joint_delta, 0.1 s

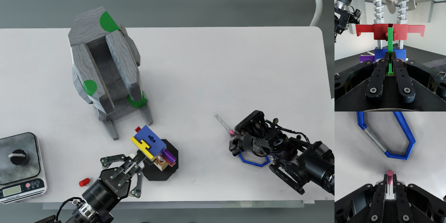R joints 56 -25 -15 62 -94 15 0, 400 -196 21, 33 28 -90, -65 76 0, 13. L joints 1 43 -28 -120 -26 -24 -21, 287 80 293, 74 -67 -1, 67 74 -1, 8. Camera 141 18 1183, 28 1 -96, 2 -100 0

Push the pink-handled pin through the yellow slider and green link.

R500500500500500500500487 L500501499500499498499492
